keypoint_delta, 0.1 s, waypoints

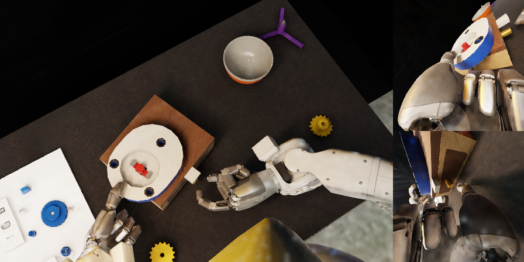R 22 909 155, -84 43 34, 53 50 69, 39, tips -46 -70 196, -43 -120 200, -22 -78 99, -2 -81 93, 16 -87 81. L -155 858 131, 47 1 88, 1 100 -1, 54, tips -49 65 193, -48 132 199, -20 79 100, 0 81 94, 18 85 83. Camera 955, 0 95 30, 100 0 0

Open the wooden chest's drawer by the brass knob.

R500499500498498498503503504 L497501488498504501499495501t500500500i500500500
